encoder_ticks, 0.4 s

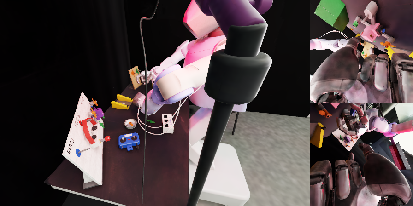R joints 67 -53 -3 89 -55 -23 26, 465 -76 164, 6 94 -33, -100 4 -7, 34, tips -53 -67 200, -49 -109 200, -28 -75 101, -8 -76 93, 11 -84 84. L joints 86 -34 -35 84 -56 -30 15, 429 -5 68, -14 -75 -65, 98 -18 0, 45, tips -52 68 197, -50 123 196, -28 79 96, -7 80 91, 13 87 82. Camera 236 816 597, 12 -82 -55, -99 -15 0
2806,1441,2017,3059,1417,1791,2347,34,-53,-67,200,-49,-109,200,-28,-75,101,-8,-76,93,11,-84,84,3025,1660,1648,3004,1416,1702,2223,45,-52,68,197,-50,123,196,-28,79,96,-7,80,91,13,87,82

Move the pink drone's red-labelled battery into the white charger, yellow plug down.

2802,1447,2023,3056,1376,1788,2346,36,-53,-67,200,-49,-109,200,-28,-74,101,-8,-76,93,11,-84,84,3020,1669,1652,2992,1417,1706,2235,48,-52,68,197,-50,123,196,-28,79,96,-7,80,91,13,87,82
